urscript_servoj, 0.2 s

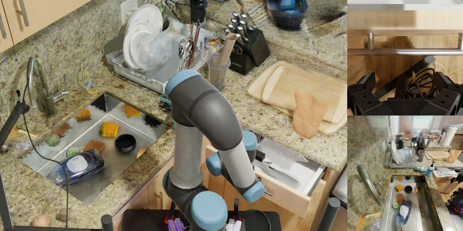R joints -236 -88 157 -164 -88 -20, 274 -152 81, 8 -6 -100, -58 -81 0, 85. Camera -903 99 1563, 73 1 -68, 2 -100 0
servoj([-4.1216, -1.5347, 2.7361, -2.8655, -1.5345, -0.3571])
rq_move(1)

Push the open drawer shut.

servoj([-4.1216, -1.5260, 2.7341, -2.8692, -1.5344, -0.3570])
rq_move(0)
